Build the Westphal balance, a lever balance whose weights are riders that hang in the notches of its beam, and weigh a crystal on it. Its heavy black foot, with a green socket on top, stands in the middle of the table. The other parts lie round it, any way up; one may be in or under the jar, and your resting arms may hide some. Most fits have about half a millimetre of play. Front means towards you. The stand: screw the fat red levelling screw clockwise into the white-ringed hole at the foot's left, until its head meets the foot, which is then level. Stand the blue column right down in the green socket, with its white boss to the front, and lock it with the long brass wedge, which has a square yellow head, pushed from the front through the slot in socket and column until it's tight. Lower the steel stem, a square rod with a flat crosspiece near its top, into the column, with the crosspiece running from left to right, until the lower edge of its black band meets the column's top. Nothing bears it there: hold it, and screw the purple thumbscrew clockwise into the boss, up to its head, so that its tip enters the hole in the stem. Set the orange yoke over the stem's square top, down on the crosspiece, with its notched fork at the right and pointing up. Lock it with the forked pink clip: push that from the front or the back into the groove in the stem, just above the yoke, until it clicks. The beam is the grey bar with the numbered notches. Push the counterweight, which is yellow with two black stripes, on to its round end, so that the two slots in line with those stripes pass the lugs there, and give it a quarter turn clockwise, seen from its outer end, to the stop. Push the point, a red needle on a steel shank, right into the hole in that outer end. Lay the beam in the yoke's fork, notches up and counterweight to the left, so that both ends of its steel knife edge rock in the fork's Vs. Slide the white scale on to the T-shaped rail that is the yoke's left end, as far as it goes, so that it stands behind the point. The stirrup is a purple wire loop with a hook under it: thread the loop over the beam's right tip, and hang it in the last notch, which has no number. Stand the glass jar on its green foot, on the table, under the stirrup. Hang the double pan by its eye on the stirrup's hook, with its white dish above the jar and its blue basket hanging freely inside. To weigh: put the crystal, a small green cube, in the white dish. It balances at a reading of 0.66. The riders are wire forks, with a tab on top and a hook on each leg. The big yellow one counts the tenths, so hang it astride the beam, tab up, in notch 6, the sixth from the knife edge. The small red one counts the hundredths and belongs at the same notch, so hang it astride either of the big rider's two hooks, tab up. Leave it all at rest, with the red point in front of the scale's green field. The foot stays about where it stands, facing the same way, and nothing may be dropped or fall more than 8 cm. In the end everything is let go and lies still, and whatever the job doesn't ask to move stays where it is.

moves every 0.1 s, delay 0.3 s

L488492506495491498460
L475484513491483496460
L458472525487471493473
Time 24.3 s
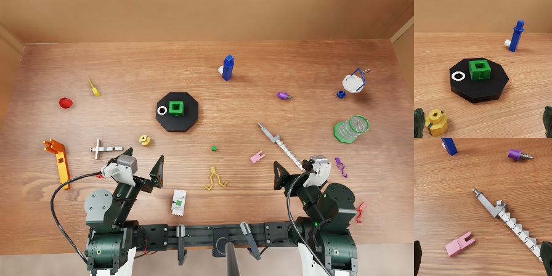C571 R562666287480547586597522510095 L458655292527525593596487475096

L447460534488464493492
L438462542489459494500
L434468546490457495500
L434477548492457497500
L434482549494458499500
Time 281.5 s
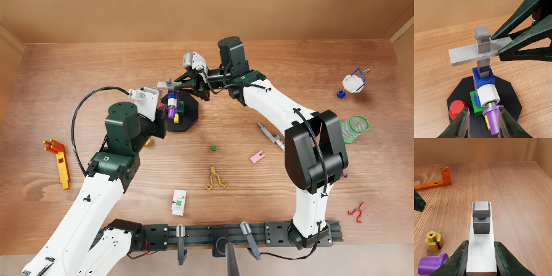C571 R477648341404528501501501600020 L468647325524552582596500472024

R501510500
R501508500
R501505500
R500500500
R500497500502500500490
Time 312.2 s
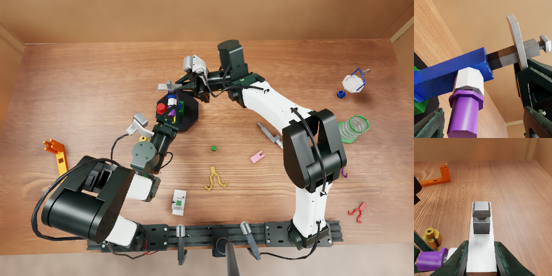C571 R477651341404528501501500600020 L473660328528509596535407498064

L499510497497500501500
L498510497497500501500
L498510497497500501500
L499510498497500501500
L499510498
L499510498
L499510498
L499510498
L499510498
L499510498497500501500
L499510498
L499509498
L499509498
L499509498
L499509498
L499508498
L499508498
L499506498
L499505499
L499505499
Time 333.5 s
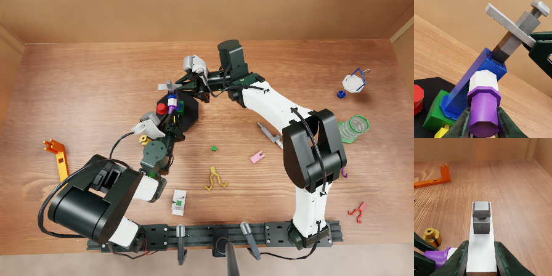C571 R477651341404528501501500600020 L472664328512515598581442499020

L499498506502498520490
L499498506502497521490
L500500500500500500490
L500500500500500500490
hold
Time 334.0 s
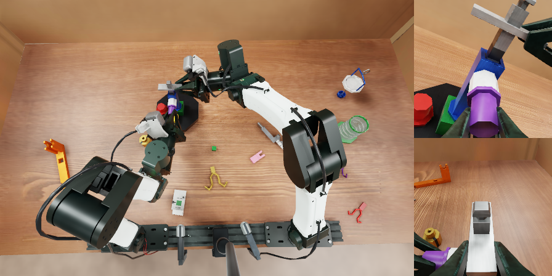C571 R477651341404528501501500600020 L472664328509516598591458499020

hold
hold
L501500500500500500517
L501500500500500500517
L500500500500500500512
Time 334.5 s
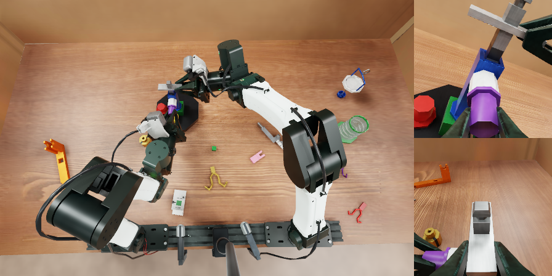C571 R477651341404528501501500600020 L472664328508516598592460499020

hold
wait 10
L500497493
L498496479
L496496473
L497499480
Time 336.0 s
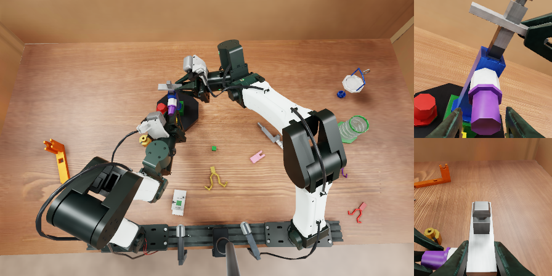C571 R477651341404528501501500600020 L472664328508516598592460499035

L498502491
L499505497
L499505498
L499505498
L499505498
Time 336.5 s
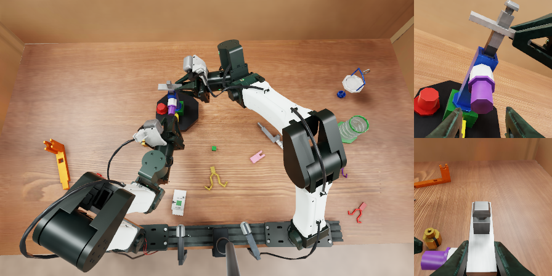C571 R477651341404528501501500600020 L472662322509514599591459497035

L499505498
L499505498
L499505498
L500504498
L500504498
L500504498
L500504498
L500503498
L500503498
L500504498
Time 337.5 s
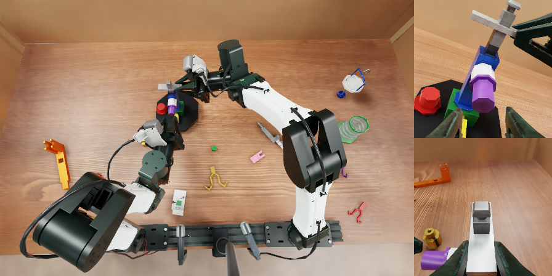C571 R477651341404528501501500600020 L472662322509515599591459498035

L500503498
L500503498
L500503498
L500503498
L499503498
L500503498
L500503499
L500502499
L500502499
L500502499
R500500500501500500514 L500502499
R500500500501500500511 L500502499
R500500499500500500507 L500502499
R499501496 L500502499
R498500495 L499502500
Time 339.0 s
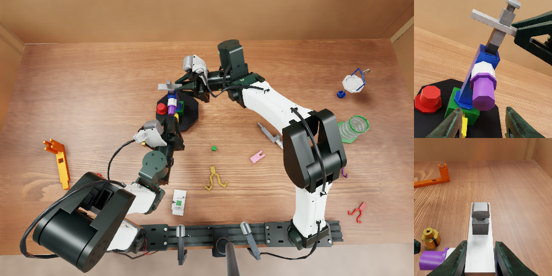C571 R477651342404528502502499600027 L472662321508515598591459498035

R498501495 L499502500
R498501495 L500502499
R498500495 L500502499
R505499495 L499502500
R510497495 L499502500
R514496494
R513496494 L500502500
R514495494 L500502500
R514496494 L500502500
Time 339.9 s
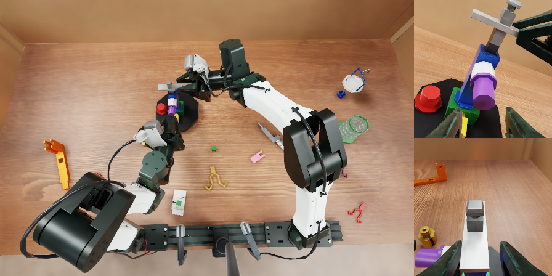C571 R478651342404528503502498600030 L472662321508515598591459498035

R515495494 L500502500
R515496494 L500502500
R515496494 L500502500
R514497493 L499502500
R510498492 L499502500
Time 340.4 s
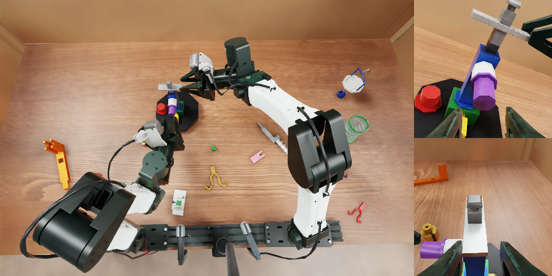C571 R481649342404528502502497600030 L472662321508515598591459498035

R502501487497497500500 L500502500
R499503485496496500500 L500502500
R499503485496496500500 L499502500
R498503485496496500500 L500502500
R498502486496496501500
